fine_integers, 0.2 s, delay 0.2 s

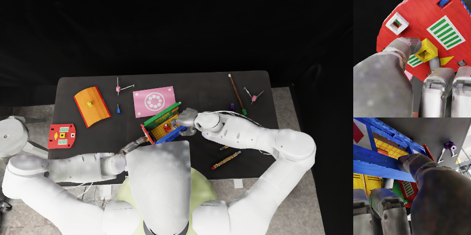R 379 -52 129, -11 26 -96, -85 -53 -5, 16, tips -39 -81 196, -36 -103 195, -20 -74 103, 1 -77 96, 20 -84 87. L 346 101 98, 51 -86 1, 0 -1 -100, 22, tips -44 78 198, -42 109 198, -20 74 102, 0 76 96, 18 82 86. Camera 58 -20 1217, 33 -2 -94, -3 -100 1
37922,-5205,12923,-25768,14175,3308,1579,-3859,-8086,19642,-3601,-10261,19545,-1976,-7423,10273,89,-7707,9633,2016,-8410,8678,34584,10119,9784,-5239,19111,-19311,2178,-4364,7751,19751,-4214,10880,19813,-1965,7378,10158,18,7572,9630,1763,8180,8606

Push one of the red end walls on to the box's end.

37913,-5201,12923,-25765,14154,3324,0,-3863,-8065,19655,-3596,-10246,19538,-1970,-7413,10284,89,-7707,9633,2016,-8410,8678,34756,9770,9781,-5235,19123,-19325,0,-4371,7733,19762,-4203,10852,19801,-1962,7372,10164,18,7572,9630,1763,8180,8606
